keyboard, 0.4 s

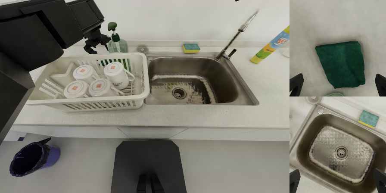R 276 66 346, -24 84 49, 89 0 45, 99. L -255 350 503, -3 100 2, 46 0 89, 100. Base. Camera 413, 0 86 51, 100 0 0

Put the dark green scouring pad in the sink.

L> a2 f11 w2 q3 x1
